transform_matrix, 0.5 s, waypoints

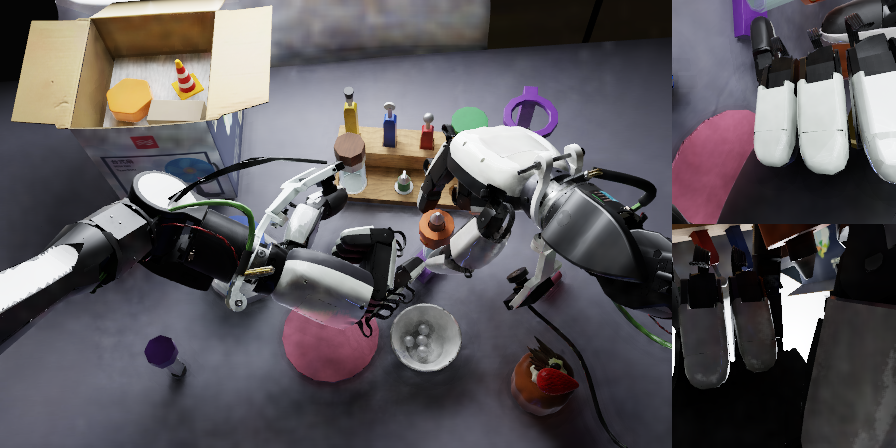R 470 -53 70, -10 87 -49, -99 -11 1, 48, tips 39 108 69, 43 36 75, 22 73 5, 37 71 -9, 48 71 -25. L 484 2 40, 52 -25 -82, -66 -73 -20, 87, tips 39 -130 73, 40 -17 78, 22 -72 11, 34 -72 -3, 47 -70 -18. Camera 136 -7 712, 47 7 -88, 1 -100 -8
right matrix: 0.049 -0.994 -0.101 0.470 -0.487 -0.112 0.866 -0.053 -0.872 0.007 -0.489 0.070; gripper: 0.048; thumb: 0.039 0.108 0.069; index: 0.043 0.036 0.075; middle: 0.022 0.073 0.005; ring: 0.037 0.071 -0.009; little: 0.048 0.071 -0.025
left matrix: 0.545 -0.657 0.520 0.484 -0.639 -0.728 -0.250 0.002 0.543 -0.196 -0.816 0.040; gripper: 0.087; thumb: 0.039 -0.130 0.073; index: 0.040 -0.017 0.078; middle: 0.022 -0.072 0.011; ring: 0.034 -0.072 -0.003; little: 0.047 -0.070 -0.018

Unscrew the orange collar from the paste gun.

right matrix: 0.062 -0.992 -0.106 0.470 -0.491 -0.123 0.863 -0.053 -0.869 -0.001 -0.495 0.068; gripper: 0.022; thumb: 0.040 0.100 0.068; index: 0.043 0.042 0.073
left matrix: 0.556 -0.648 0.520 0.484 -0.638 -0.734 -0.233 0.002 0.533 -0.202 -0.822 0.036; gripper: 0.091; thumb: 0.040 -0.129 0.073; index: 0.040 -0.018 0.078
